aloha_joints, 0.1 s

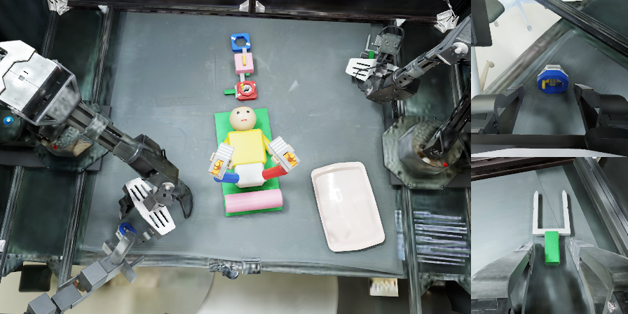R joints -39 16 65 -109 56 169, 294 -360 13, 84 -20 -50, -23 -97 1, 33. L joints -25 15 32 -40 65 -43, -238 272 35, -43 47 -77, 75 66 -1, 66. Camera -292 25 909, 28 0 -96, 5 -100 1
[-0.439, 0.267, 0.562, -0.692, 1.128, -0.745, 0.93, -0.674, 0.276, 1.134, -1.897, 0.986, 2.958, 0.46]

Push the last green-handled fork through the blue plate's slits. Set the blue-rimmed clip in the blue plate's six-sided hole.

[-0.460, 0.276, 0.581, -0.707, 1.113, -0.737, 0.93, -0.675, 0.276, 1.134, -1.899, 0.986, 2.958, 0.46]
